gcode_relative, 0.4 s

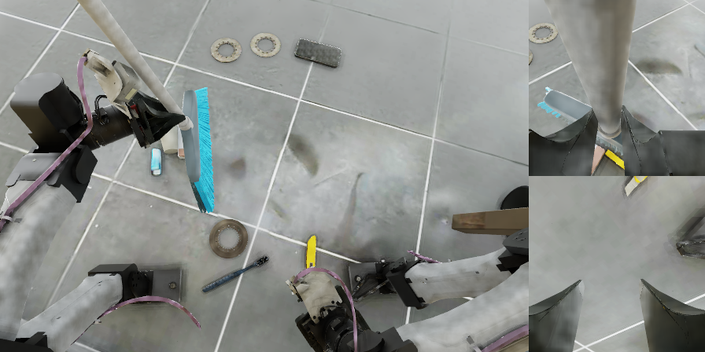R -86 -120 117, 21 14 -97, 55 -84 0, 52. L 327 173 254, 52 -83 -19, -84 -54 4, 21. Camera 30 21 737, 32 -3 -95, -3 -100 2

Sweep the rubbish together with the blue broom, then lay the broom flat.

T1 G91 G1 X0.0 Y0.0 Z0.0 A0.0 B0.0 C0.0 S52.5
T2 G91 G1 X5.5 Y25.1 Z14.1 A5.1 B-0.9 C5.0 S0.0
